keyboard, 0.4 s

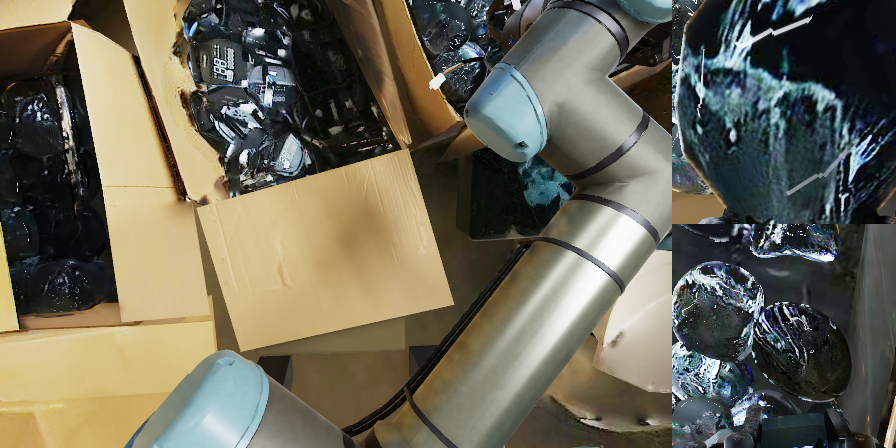R 369 560 221, -14 99 8, 44 13 -89, 39. L 241 591 188, 2 99 10, 29 9 -95, 59. Camera 944, 1 99 -10, 100 -1 0

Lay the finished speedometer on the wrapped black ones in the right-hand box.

R> d32 f29 w40 i1 L> d32 f30 w41 x1
